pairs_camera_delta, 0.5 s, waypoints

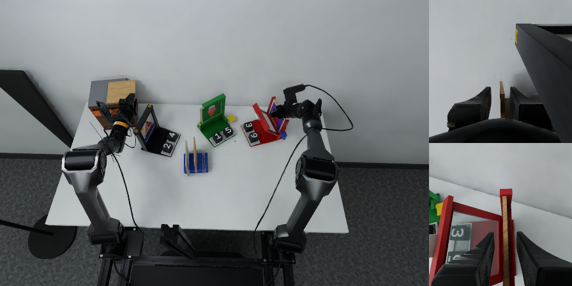R 278 -143 1041, -22 -15 96, 95 -27 17, 27. L -342 -186 1012, 15 -86 48, -2 48 88, 24. Camera 1001, 1 -47 -88

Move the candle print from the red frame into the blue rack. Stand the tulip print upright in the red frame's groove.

R: position x=+0 y=-1 z=+0 rotation rx=+0.3 ry=+0.4 rz=+0.0 grip=-27 | L: position x=-1 y=+0 z=+0 rotation rx=+0.1 ry=+0.0 rz=-0.3 grip=-1
